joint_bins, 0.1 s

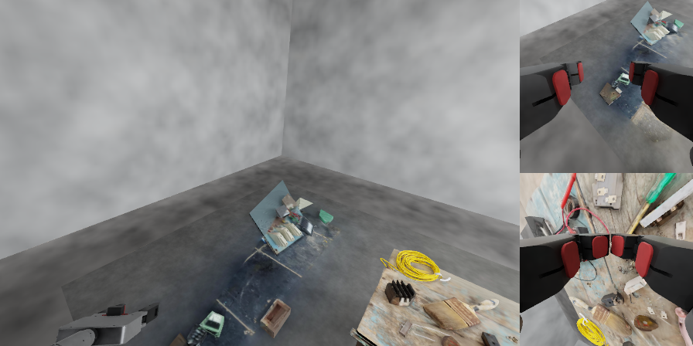R joints 118 -63 109 82 -4 -97 -55, 392 -908 54, 15 -42 -90, -39 81 -44, 2. L joints -82 -95 102 -102 20 50 -19, 702 437 -8, 74 4 -67, 2 -100 -3, 106. Torso joints 542. Base. Camera 121 1 824, 92 -2 -40, 0 -100 3

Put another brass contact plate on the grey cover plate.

126 130 142 126 128 131 117 3 128 128 128 128 128 128 128 255 128 128 128 128
